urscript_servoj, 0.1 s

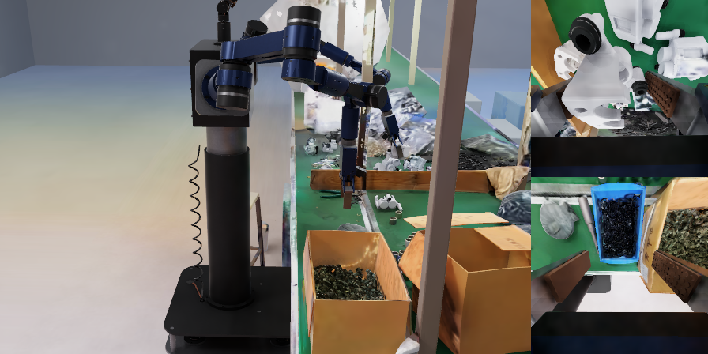R joints -5 21 -113 96 72 56, 344 -336 210, 0 0 -100, 0 -100 0, 75. L joints 18 41 -59 82 -48 -29, 646 436 116, 31 -3 -95, -10 99 -7, 63. Torso joints 89. Base. Camera 164 -1905 860, -3 94 -34, 100 4 0
servoj([-0.0859, 0.3632, -1.9646, 1.6827, 1.2552, 0.9762]) # right
rq_move(0) # right
servoj([0.3185, 0.7176, -1.0324, 1.4259, -0.8313, -0.4976]) # left
rq_move(42) # left
set_torso([0.089])
set_base([0.000, 0.000, 0.0000])

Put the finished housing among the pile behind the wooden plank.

servoj([0.3179, 0.7776, -0.9746, 1.4585, -0.8318, -0.5817]) # left
rq_move(180) # left
set_base([0.000, 0.000, 0.0002])
